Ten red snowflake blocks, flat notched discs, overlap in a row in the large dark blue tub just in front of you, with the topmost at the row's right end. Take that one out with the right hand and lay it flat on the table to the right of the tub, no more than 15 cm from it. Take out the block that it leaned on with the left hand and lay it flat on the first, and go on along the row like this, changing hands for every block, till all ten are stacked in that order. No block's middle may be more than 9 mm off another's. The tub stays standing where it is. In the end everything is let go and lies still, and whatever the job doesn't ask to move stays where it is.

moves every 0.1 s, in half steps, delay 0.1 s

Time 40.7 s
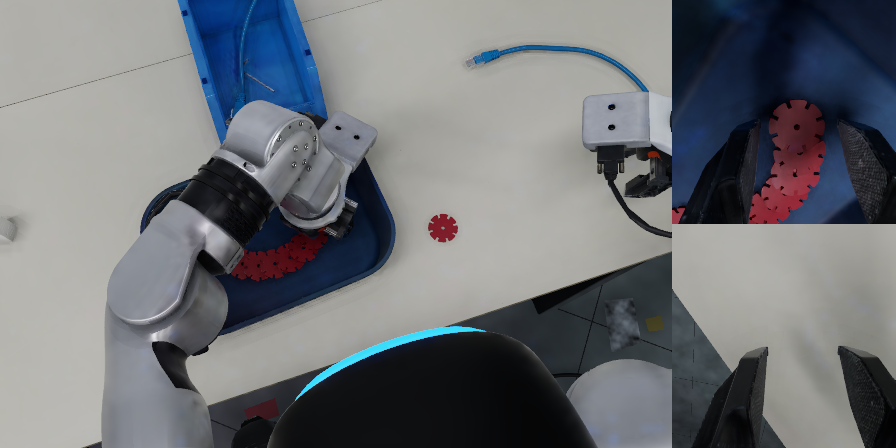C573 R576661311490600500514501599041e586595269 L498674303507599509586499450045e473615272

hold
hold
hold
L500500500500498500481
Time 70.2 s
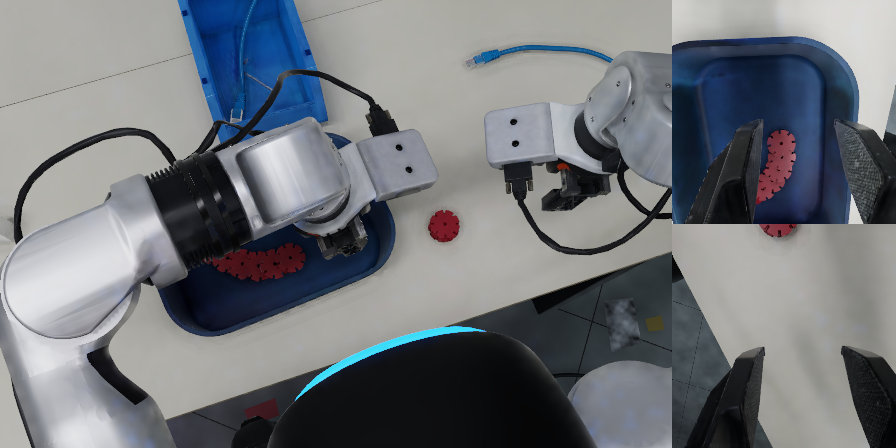C573 R547654305487599497498503600045e581597276 L500650293520598506535499406041e461591267

R416490486501486503500 L429494467495504503500
R419490485501488503500 L427496473
R418492487503488503500 L429498473499504504500
R418494487503488503500 L427500473
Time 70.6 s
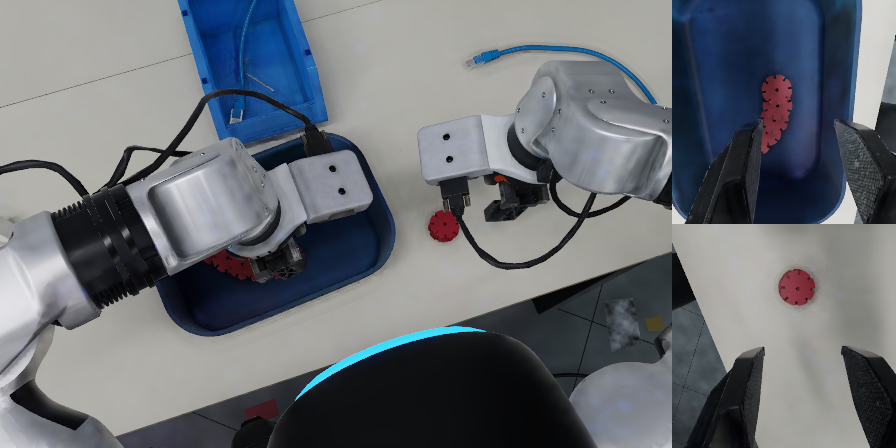C573 R534653302486599495491504600045e575599283 L488649288518598505535498406041e452589261

R418496487503486503500 L427504473499504504500
R418498489503486503500e432524544 L426506475
R418500489503488503500 L428506475499504504500
R418500495507490504500 L426506475501504504500
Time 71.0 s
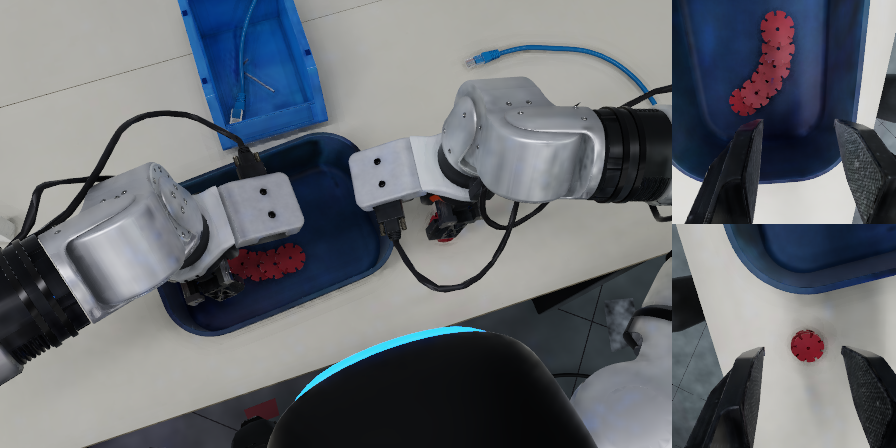C573 R520654297485599492481505598045e564603290 L474650284517599504535498406041e443589251

R420504496508490502500 L426508475500504506500e465514445
R418508495505488504500 L424510476501504504500e467516444
R417510497505488504500 L424508480501504504500
R423518499507490504500 L426506483501504504500
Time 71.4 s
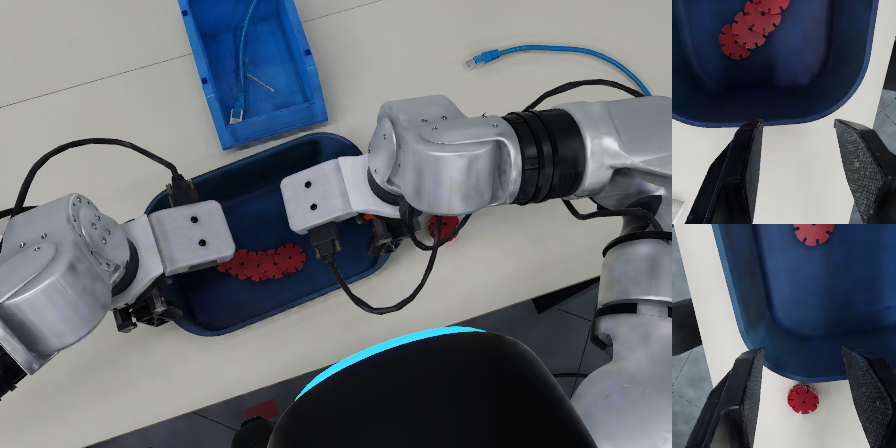C573 R506657295485598490475506597045e551607294 L460651279514599503535498406041e438590241

R423526497507488504500 L425510479498504506500
R427528498507488504500e440502498 L425512479
R449520501505490504500e459492498 L450508486
R467524498503492503500 L477504495
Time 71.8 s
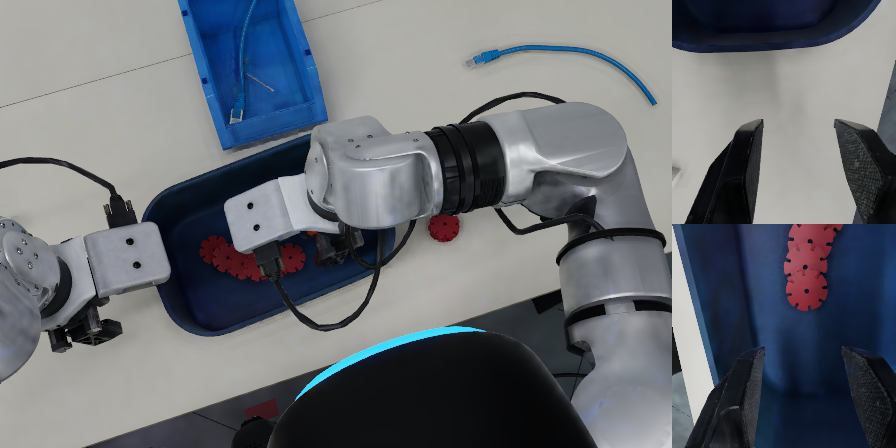C573 R495662294484598492470503595045e541610294 L448653275512599502534498406041e435591234

R472530495503490503500
R470532497503490503500
R474526502505490504500
R478520504505492504500
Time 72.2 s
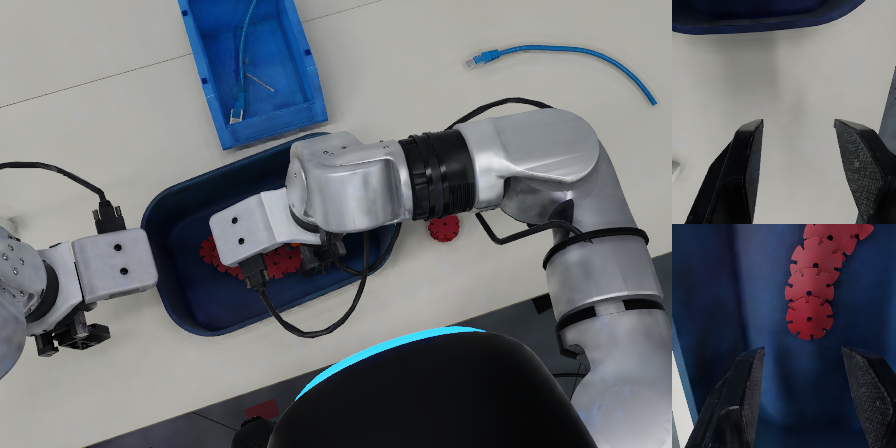C573 R492669293484598490466504594045e538612294 L448653275512599502533498406041e435592233

R480516502505492504500
R481512500503494503500
R483510501503494503500
R485510500503494503500
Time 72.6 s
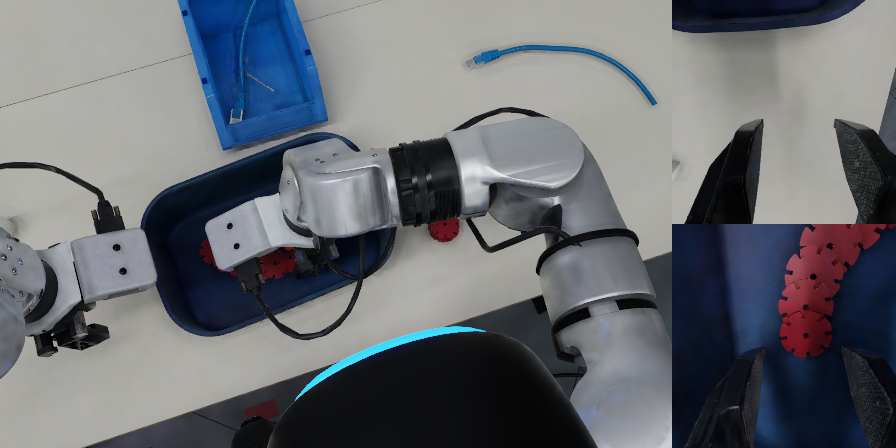C573 R491672293484598490465504594045e537614293 L448653275512599502533498406041e435592233

R489510501503494503500
R489508501503496503500
R489502501505496504500
R489498501505496504500
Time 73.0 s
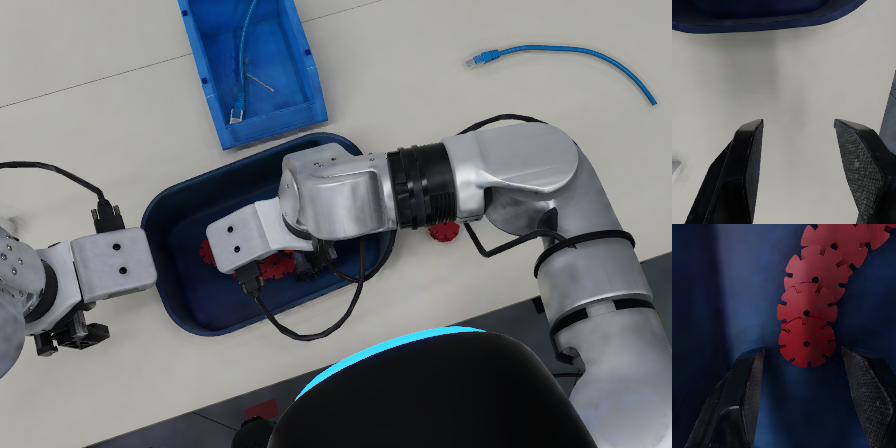C573 R491674293484598490465504594045e537615293 L448653275512599502533498406041e435592233

R489494501505496504500
R490494499503496503500
R490494499503496503500
R490494499503496503500
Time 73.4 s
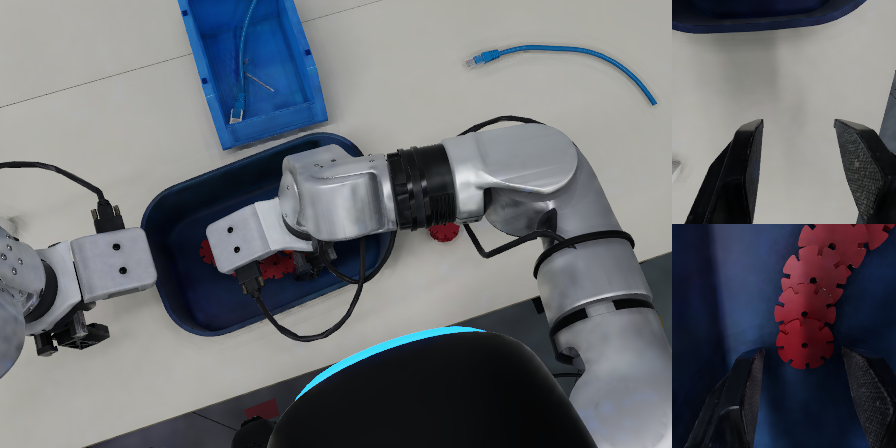C573 R490674293483598491464503593045e537615293 L448653275512599502533498406041e435592233

R492494500
R494496500
R496496501
R497498501
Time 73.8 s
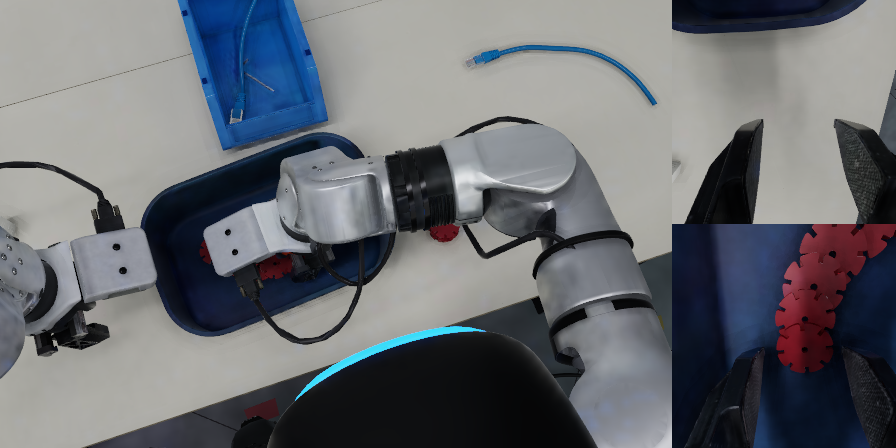C573 R489674293482598491463502593045e536616293 L448653275512599502533498406041e435592233

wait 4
R498500499500500500481
R496502499501500498481
R496502499501500498488
hold
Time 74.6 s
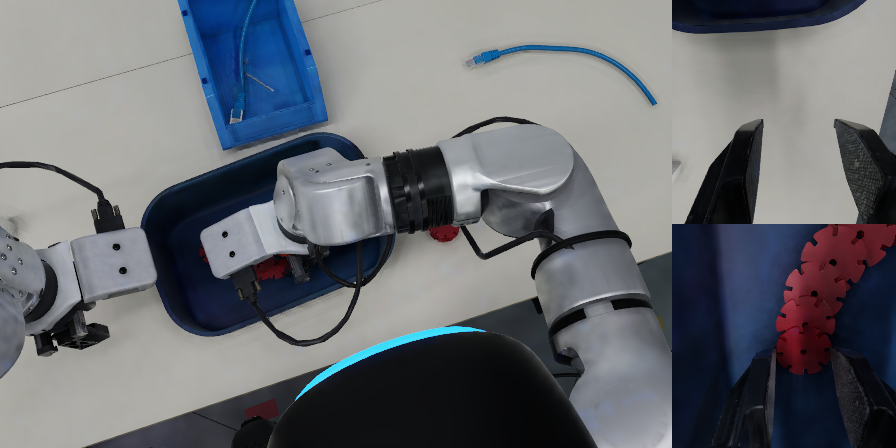C573 R488673292482598491462501593030e536615293 L448653275512599502533498406041e435592233

R505502504
R505502504
R504502501500500500506
hold
hold
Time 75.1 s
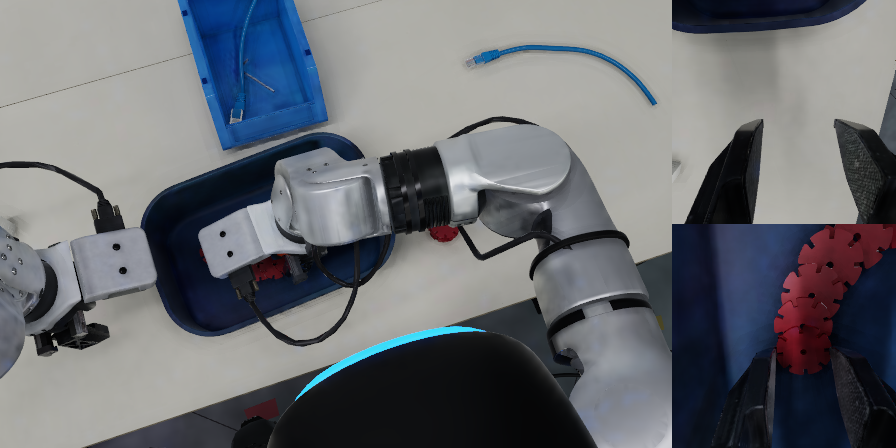C573 R489673293483598492463501593030e536615293 L448653275512599502533498406041e435592233

hold
hold
R514464502499500497500
R530426505502502494500
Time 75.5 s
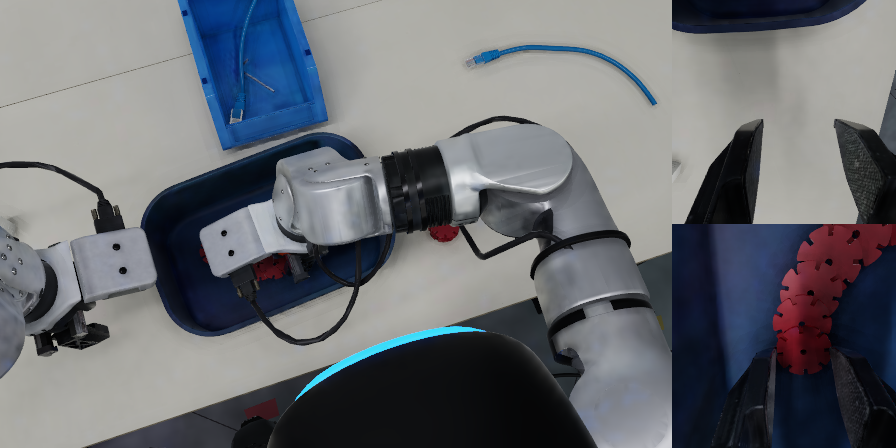C573 R489673293483598493463500593030e538613293 L448653275512599502533498406041e435592233

R556408507500504492500
R572416504498502493500
R582440507498502493500
R578456506
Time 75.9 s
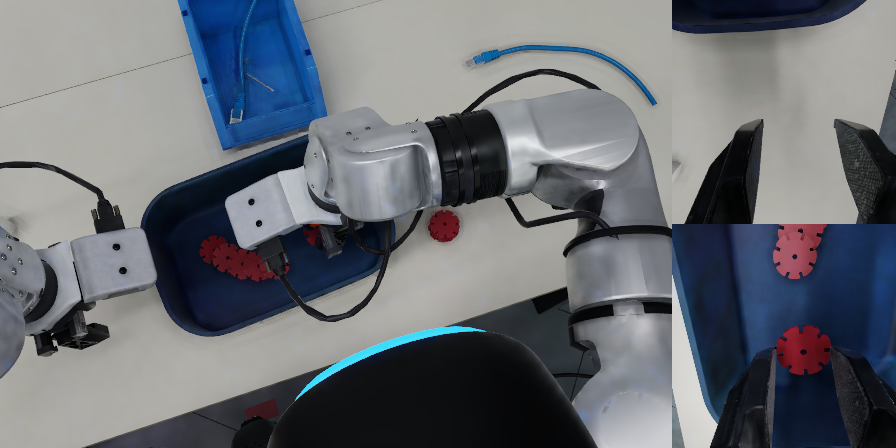C573 R503657297487599495466500594030e547603294 L448653275512599502533498406041e435592233

R566470502497498495500
R570484505499498496500
R572494506500498494500
R572500512
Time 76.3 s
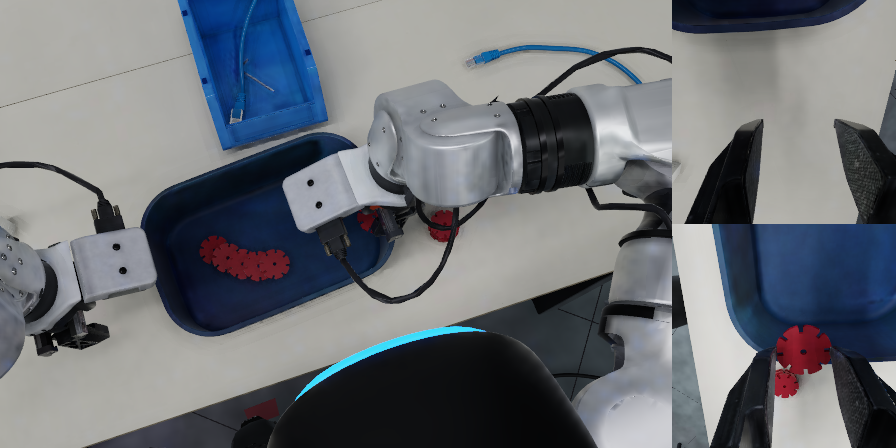C573 R515654299489599495467501594030e557599293 L448653275512599502533498406041e435592233

R566518510500498494500
R563532512502500494500
R560540508
R542546507
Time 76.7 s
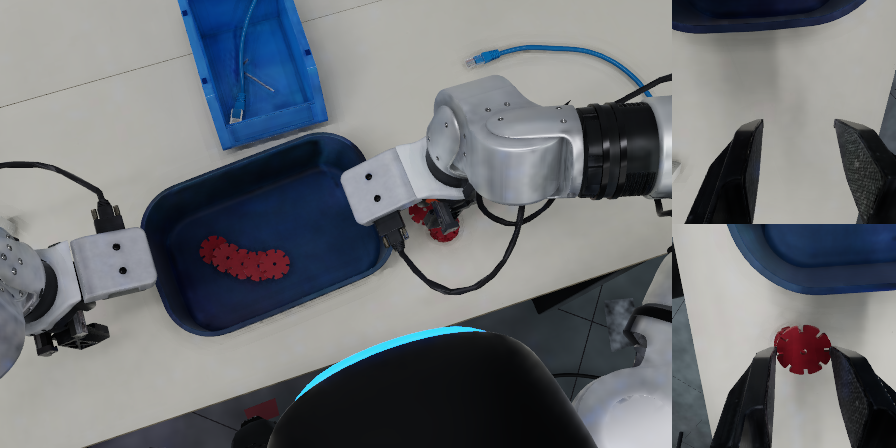C573 R527658300493600496467502594030e566598289 L448653275512599502533498406041e435592233

R522546505501498496500
R511544504
R509536505
R510528507503504499500
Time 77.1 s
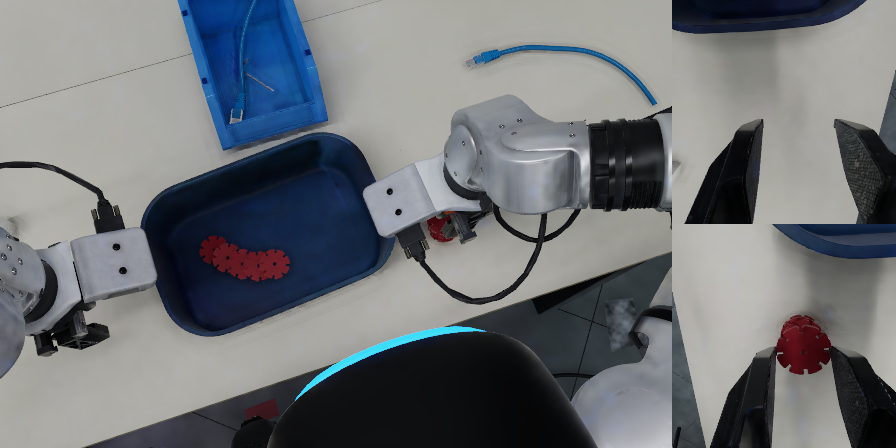C573 R529665300494600496465502594030e569601288 L448653275512599502533498406041e435592233

R507524504
R507520504
R506518502
R503516503
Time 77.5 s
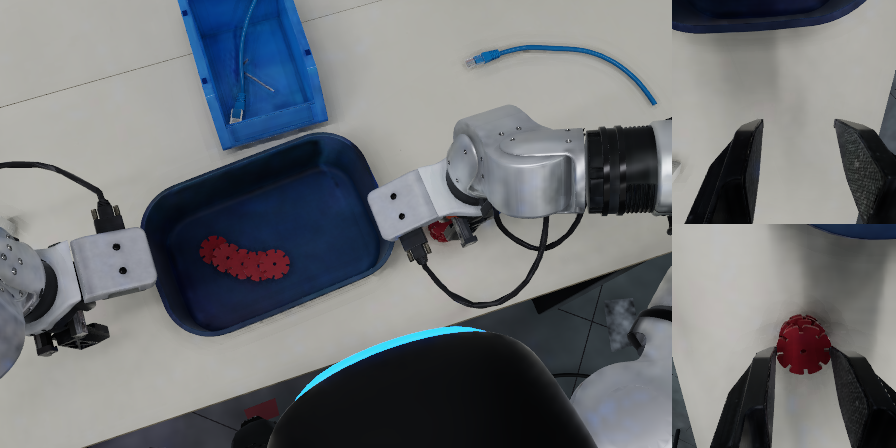C573 R530668301494600497466501594030e569603288 L448653275512599502533498406041e435592233

R504518501
R502518501
R504512501
R502506501
